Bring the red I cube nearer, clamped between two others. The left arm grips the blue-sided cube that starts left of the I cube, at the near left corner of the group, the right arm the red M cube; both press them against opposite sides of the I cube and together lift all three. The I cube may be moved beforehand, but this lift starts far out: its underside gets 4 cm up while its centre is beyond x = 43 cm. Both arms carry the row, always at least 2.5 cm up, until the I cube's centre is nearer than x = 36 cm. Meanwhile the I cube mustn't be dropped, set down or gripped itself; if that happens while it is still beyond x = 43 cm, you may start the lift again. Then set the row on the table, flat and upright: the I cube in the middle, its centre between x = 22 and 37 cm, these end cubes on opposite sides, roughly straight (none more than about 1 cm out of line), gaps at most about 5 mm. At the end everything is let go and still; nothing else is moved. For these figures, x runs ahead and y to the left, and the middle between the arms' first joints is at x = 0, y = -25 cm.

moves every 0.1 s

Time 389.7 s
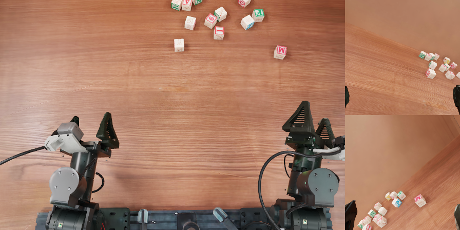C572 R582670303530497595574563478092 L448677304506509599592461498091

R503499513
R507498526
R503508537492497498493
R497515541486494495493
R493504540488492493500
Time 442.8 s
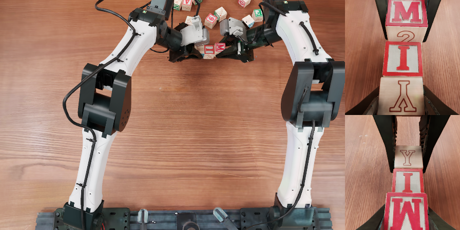C572 R529702362419559500500500600030 L518707362576565500501498400029

R498503499 L510487498501503494490
R498503499 L510487498501503494490
R498504499 L509488498501503495490
R498504499 L509489497501503495490
R498504499 L508489497501503496490
R498504499 L508489497501503496490
R498511497 L508493497501503496490
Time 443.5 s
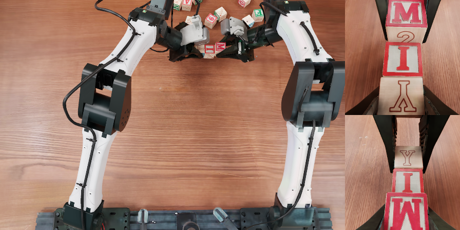C572 R529702362419558500500500600029 L518706362577564499501498400029

R498517496 L508497496501502496490
R499524493 L508504494501502496490
R499530488496499497490 L508511490499503496490
R499532486495499497490 L508514486498503496490
R500532486496499497490 L508515487498503496490
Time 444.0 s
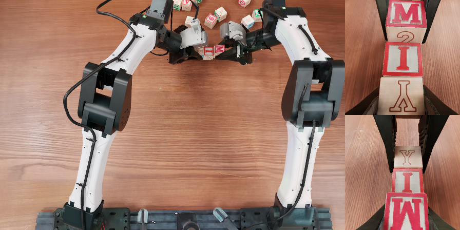C572 R529707362418557502500497600030 L518711362577563501501501400029

R500532485495499497490 L508515486498503497490
R500529486495499497490 L507513487498503497490
R500526488495499497490 L507511488498502497490
R501525488495500497490 L507510488498502497490
R501524488495500497490 L507509489498502498490
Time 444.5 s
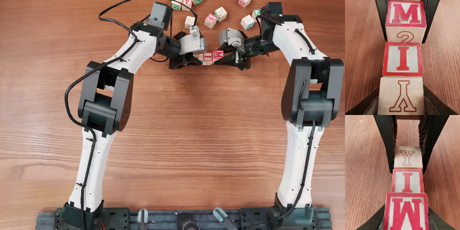C572 R529712361418557502500497600030 L518717361578562501501501400029

R501523488495500497490 L506508489497502498490
R501520489495500497490 L507505490498502498490
R502521489495500497490 L505506490498502498490
R503522489495500497490 L504507491498502498490
R504521489495501497490 L504506491498501498490
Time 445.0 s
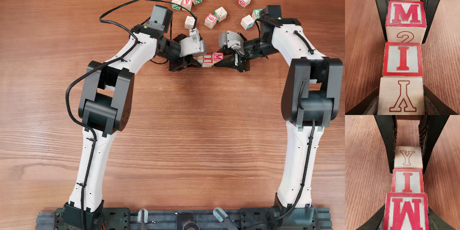C572 R529714360418557502500496600030 L518719360578562501501502400029

R505519490495501496490 L503504492498501498490
R504517490494501496490 L503504492497501499490
R504516490495500496490 L502503492497501499490
R504516491495500496490 L502503492497501499490
R503516491495500496490 L502503492497501499490
R504516491495500496490 L502503492497501499490
R504516492495500496490 L502503492497501499490
R504516492495500496490 L502503492497501500490
R504516492496500496490 L502503492497501500490
R503516493496500496490 L502503493
R503516492496500496490 L502503493
R504516492495500496490 L502503493
R504516491495500496490 L502503493
R504516492496500496490 L502503493
R504516492496500496490 L502503493
R503516492495500496490 L502503493
R503516492495501496490 L502503494
R504516492496501496490 L502502494
R504516491495501496490 L502502494
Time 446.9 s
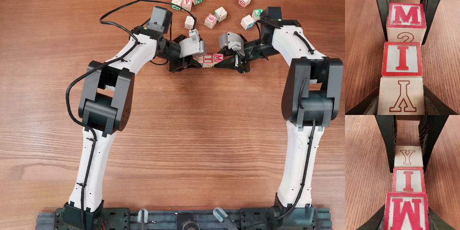C572 R529715360417556502500496600029 L518719360579561501501501400029

R504516491495501495490 L502502494
R504515491495500495490 L502502494
R504515491495500495490 L502502494
R504515492495500495490 L502502494
R503515493496500495490 L502502494
R503515493496500495490 L502502495
R503515493496500495490 L502502495
R504515493496500495490 L502502495
R505514495496501495490 L501502496
R506513498496502495490 L500501498
R508513501496502495490 L499500500
R509512503496502495490 L499499503
R510510505497503496490 L498499505
R509507505498503496490 L498499507
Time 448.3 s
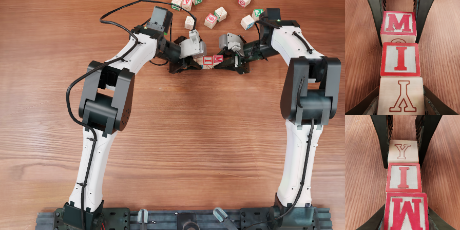C572 R529717360417556501500499600030 L518719358579561498500497400029

R509505504499502496490 L498500508503500500490
R509505504499502496490 L498500508503499500490
R509505504499502496490 L498500508503499500490
R509505504499502496490 L498500508
R509505504499502496490 L498500508
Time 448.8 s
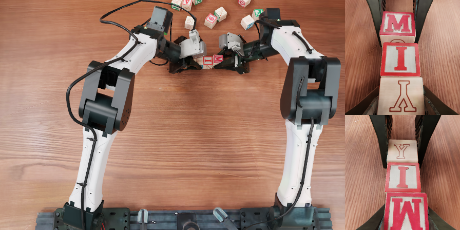C572 R529717360417556500500500600030 L518719358579561498500497400029

R509504504500502496490 L498500508503500500490
R509504504500502496490 L498500508503500500490
R509504503499502496490 L498500508503500500490
R509504503499502496490 L498500508503500500490
R509504504500502496490 L498500508503500500490
R509504504500502496490 L498500508503499500490
R509504504499502496490 L498500508503499500490
R509504503499502496490 L498500508
R509504504500502496490 L498500508503500500490
R509504504500502496490 L498500508503500500490
R509504503499502496490 L498500508503500500490
R509504503499502496490 L498500508503499500490
R509504504500502496490 L498500508503499500490
R509504504500502496490 L497500508
R509504503500502496490 L497500508503500500490
R509504503499502496490 L498500508503500500490
R509504502499502496490 L498500508503499500490
R509504503500502496490 L498500508503499500490
R509504503500502496490 L498500508
R509504502499502496490 L498500508503500500490
R509504502499502496490 L498500508503500500490
R509504503499502496490 L498500508503500500490
R509504503499502496490 L498500508503499500490
R509504503500502496490 L498500508503499500490
R509504504500502496490 L498500508
R509504503499502496490 L498500508503500500490
R509505502499502496490 L498500508503500500490
R509504504500502496490 L498500508503500500490
R509504503499502496490 L498500508503499500490
R509504503499502496490 L498500508503499500490
R509504504500502496490 L498500508
R509504504500502496490 L498500508503500500490
R509504503500502496490 L498500508503500500490
R509504503499502496490 L498500508503500500490
R509504502499502496490 L498500508503499500490
R509504503500502496490 L498500508503499500490
R509505503500502496490 L498500508
R509504502499502496490 L498500508503500500490
R503504500499501496490 L501500506503500500490
R496504498499499496490 L503500504503501500490
R494505497499499496490 L506499503503502500490
R491504497499498496490 L509498501503502500490
R491503497499498496490 L509496502503502500490
R492501498499498496490 L509493503503502500490
R492499499499498496490 L509490504503502500490
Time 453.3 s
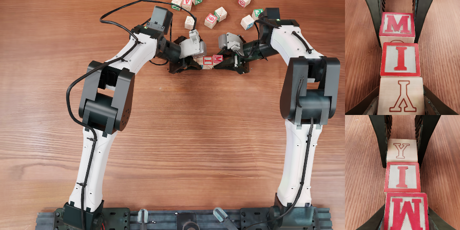C572 R529717360418557500500500600030 L518719358579561497500496400029

R492497501500498496490 L509488506503502500490
R493495502500499497490 L510486507504502499490
R493493502 L510485508505502498490
R493492502 L510484507505502498490
R493491503 L510483507505502498490
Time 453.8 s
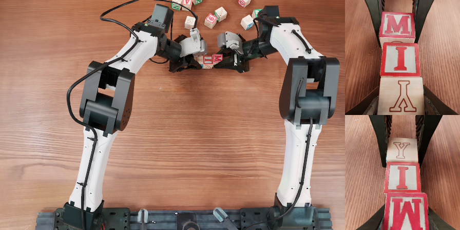C572 R529716360419559499499501600030 L518718358578563497500495400029

R493491503 L510482508505502498490
R493490503 L510482508505502498490
R493493502 L510484507505502497490
R493495502 L510486506505503497490
R493496501 L510487506505503497490
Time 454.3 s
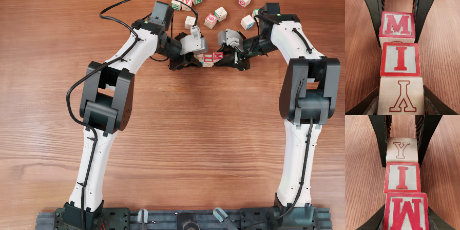C572 R529714361419559499500500600030 L518716359578563497500495400029

R493496501 L510488506505503497490
R493496501 L510488505506503497490
R493496500 L510488505506503497490
R493496500 L510488505505503497490
R493496500 L510488505505503497490
R493496501 L510488505506503497490
R493496500 L510488505506503497490
R493496500 L510488505506503497490
R493496500 L510488505506503497490
R493496500 L510488505506503497490
R492494501 L510486506506502497490
R492491502 L509483507506502497490
R492488502 L509480507505502497490
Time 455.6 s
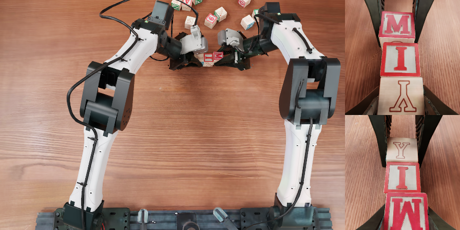C572 R529714361420560499500501600030 L518715359578563496500494400029

R492485504 L509477509506502497490
R492483504 L509475510506502497490
R492482504 L509474510506502497490
R492483503 L508474509506502497490
R492483503 L508474509506502497490
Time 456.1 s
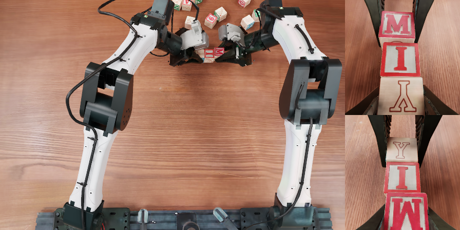C572 R529709362420560499500501600029 L518711360578563497500494400029

R492482503 L508474508506502497490
R492482503 L509473509506502497490
R493483503 L509475508506502497490
R493484502 L508476508506502497490
R494487502 L508479507506502497490
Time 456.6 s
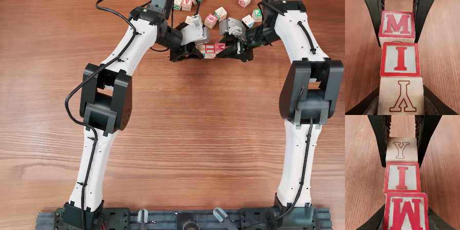C572 R530704363420560499500501600029 L518706361577563497501495400029

R494489501 L507480507505502497490
R494492501 L507483506505502497490
R494494501 L507486506506502497490
R494496500 L507487506506502497490
R494496500 L507487505505502497490
R494496500 L507487505505502497490
R494496500 L507487506505502497490
R494496500 L507487506506502497490
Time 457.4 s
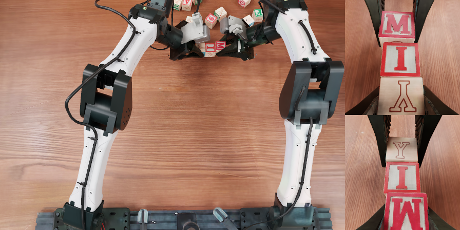C572 R530703363420560499500501600029 L518705362577563497501494400029

R494496500 L507487506506502497490
R494496500 L507487506505502497490
R494496500 L507488505505502497490
R494496500 L507487506506502497490
R494496500 L507487506506502497490
R494496500 L507487505506502497490
R493492493 L509484498506502497490
R493489485 L510481490506502497490
R492486473 L509478479505502497490
R493476467502498502490 L509467473506502497490
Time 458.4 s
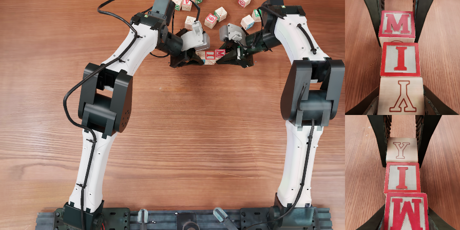C572 R530707358420561496500506600029 L519709356577563494500491400029

R493469463505498502490 L510461469508502497490
R493471459506498502490 L510463465509502497490
R493477469505498502490 L510469475508501497490
R494483467503498502490 L510474473507501497490
R494487463504498502490 L511478469507501497490
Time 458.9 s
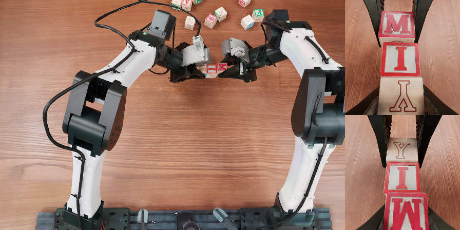C572 R530703344421561497499504600030 L519705342578563496500494400029

R494486465503499502490 L511478471506502498490
R494484464504499502490 L511476471507502498490
R494485462504499502490 L512476469508502496490
R494486465503499502490 L512477472506501496490
R494495469503499503490 L511486475506501496490
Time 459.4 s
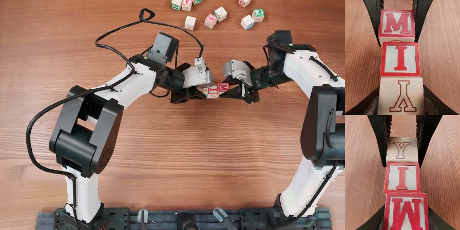C572 R531704330422562497499503600030 L519706328577564496500494400029

R493504470503499503490 L511496476507501496490
R493503473501499503490 L511495480505502496490
R493508483501499503490 L511501490505502497490
R492509494504499504490 L511503501507502496490
R492507496503499504490 L511501503506502495490
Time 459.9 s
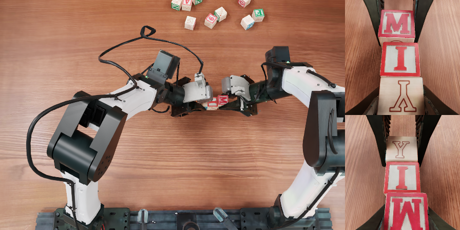C572 R531711324422562499499500600029 L520713322577564499501497400029

R492511493500499504490 L511506501504503496490
R492513493499499504490 L511509500503503496490
R492514493498499504490 L510509500502503496490
R492510493498499504490 L510506500502503496490
R492507494498499504490 L510503501503503496490
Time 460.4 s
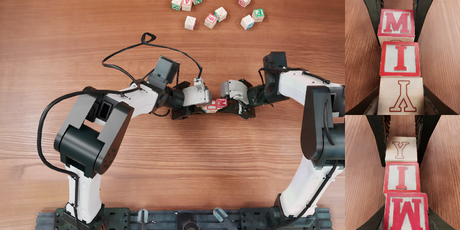C572 R531717324422562500499500600029 L520719322577563499501497400029

R492506494499499504490 L510502502503503496490
R492506493499498504490 L510502501503503497490
R492505494498499503490 L509502503502503498490
R494504495497499503490 L507502506502502499490
R495504498497499502490 L507501509502502498490
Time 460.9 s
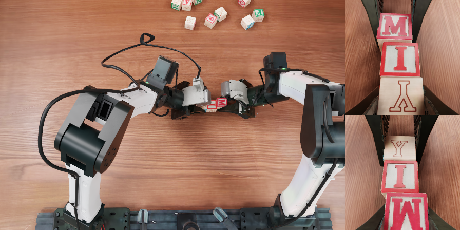C572 R531718324421561500500499600029 L520719322579562499500498400029

R495504499498499502490 L506501510502501499490
R495502499 L507502509
R495501498 L506502509503501500490
R495501498 L506502509503501500490
R495501498 L506502509503500500490
R495501498 L506502509503500500490
R495501498 L506502509503500500490
R495501498 L506502509503500500490
R495501498 L506502509503500500490
R495501498 L506502509503501500490
R495501498 L506502509503501500490
R495501498 L506502509503500500490
R495501498 L506502509503500500490
R495501498 L506502509503500500490
R499501500499500501490 L502502513503499500490
R503501502499502501490 L498502516503498500490
R502501502499502501540 L499502516503498500540
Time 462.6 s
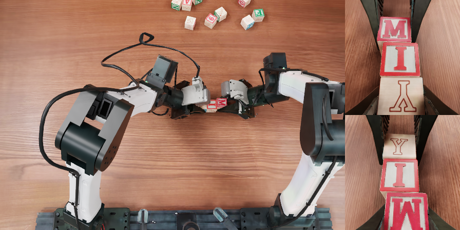C572 R530718324419559500500500600038 L520719322580560497499496400037

R502501501499501501540 L499502516504498501540
R505503502500502499536 L496502517505497502536
R511505504500503496515 L490503523505494504515
R513507504500503494507 L488504525505493504507
R514508504500503493500 L488504526505493504500
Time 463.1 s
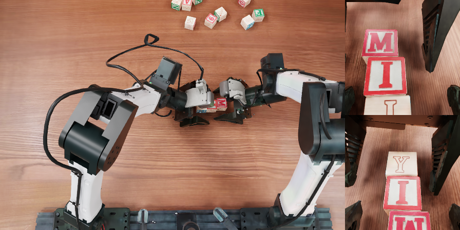C572 R528716324416554498498501600082 L523718320581558493495495400081

R514508504500503493500 L488504526506493504500
R514508504500503493500 L488504526506493504500
R521502506500503493500 L479496528506493504500
R529495508500503493500 L471489531505493505500
R537485513502503493500 L463478537506493504500
R545479519504503492500 L455468545509493503500
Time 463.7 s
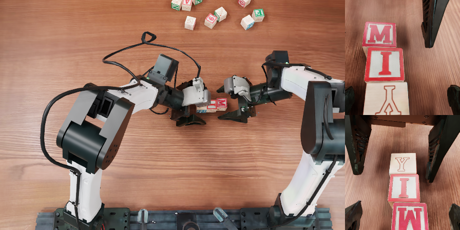C572 R531712324416553496499506600082 L519717319580559489495488401082

R547476520506502492500 L453460553512493503500
R547475520508501492500 L457452558515495501500
R537487514507500492500 L470459550517496500500
R534492511506500491500 L472464546517497500500
R534492508503500491500 L470468541513497501500
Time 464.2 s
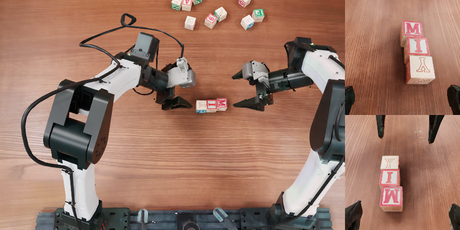C572 R540701330415553499500503600082 L509708329580559491497488401082

R531497507503500491500 L474473537513497502500
R527504506503500491500 L477482534513496502500
R522510500501500491500 L480491525510496503500
R521511499499501491500 L482492522508496503500
R521510499499501491500 L482492522508495503500
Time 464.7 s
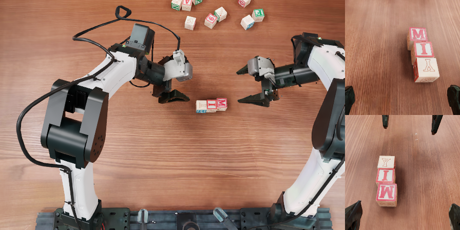C572 R542698331415552500500499600082 L508704333581558492496492400082

R521510499499501491500 L482492522508495503500
R521510499499501491500 L481493522508495504500
R521510499499502491500 L482493522508495504500
R521510500499502491500 L482493523508495504500
R521510500499502491500 L481493523508495504500
R521510500499502491500 L481493523508495504500
R521510499499502491500 L481493523508495504500
R521510500499502491500 L482493523508495504500
R500500500500500500500 L500500500500500500500
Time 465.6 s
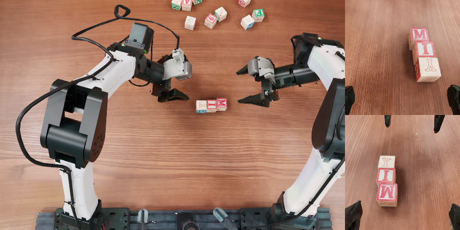C572 R542698331415552500499499600082 L507703334581558493496493400082

L500500500500500500500
R503501500 L498501501
R509505500499501496500 L493502504
R513508500499501494500 L491503506500497502500
R513509499499501494500 L491504506501497502500
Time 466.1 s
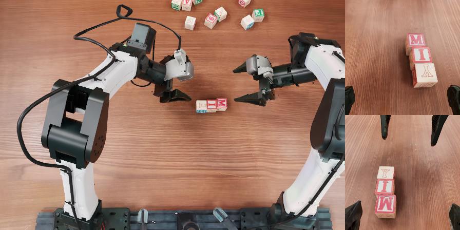C572 R539696332412547500499499600082 L509702332582556491494493400082

R514509499499501493500 L490504506501497503500
R514509499499501493500 L490504506500497503500
R514509499499501493500 L490504506501497503500
R514509499499501493500 L490504507501497503500
R514509499499501493500 L490504507501497503500
R514509499499501493500 L490504507501497503500
R514509499499501493500 L490504507501497503500
R513509499499501493500 L490504507501497503500
R511508499499500494500 L492504506501497503500
R509506499499500495500 L493504504501498503500
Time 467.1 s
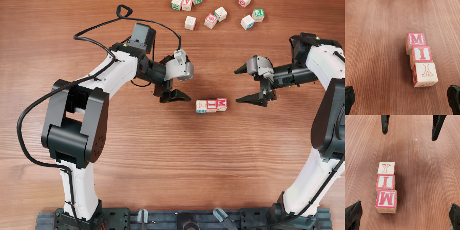C572 R541697331413550500499499600082 L509703332582557491494493400082

R507505499500500496500 L494503504
R507504500500501497500 L494502504
R506503500 L494502504
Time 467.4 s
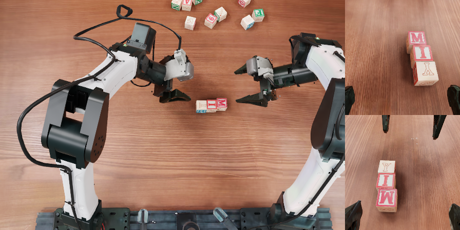C572 R541698331414550499499499600082 L509703333582557492495493400082

done
